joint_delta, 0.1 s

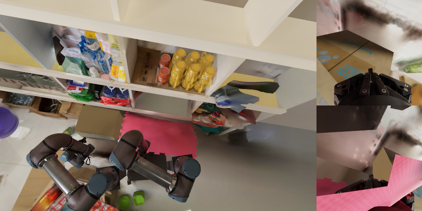R joints 144 -14 114 -215 -117 39, 304 153 418, 59 2 -80, -13 99 -7, 0. L joints 133 6 98 -214 -125 27, 388 604 286, 61 -23 -76, -5 94 -33, 0. Camera 76 -3 1923, 34 -12 -93, -14 -99 7

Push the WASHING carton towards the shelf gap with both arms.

R512528462515495511500 L500535458506494499500
